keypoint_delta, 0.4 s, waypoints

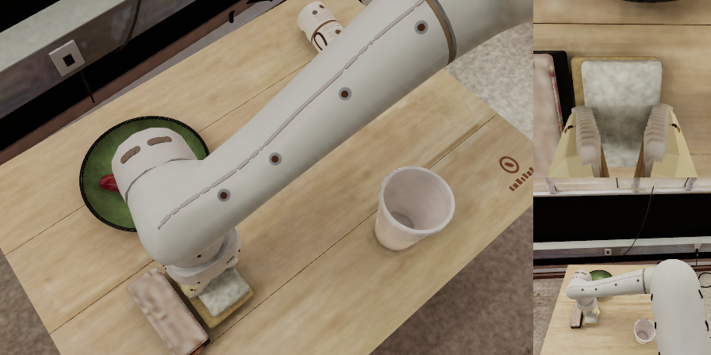R -76 665 186, 0 100 0, 78 0 63, 55. Camera 704, 1 89 46, 100 -1 0

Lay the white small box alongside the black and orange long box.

R500511500489500489512500509
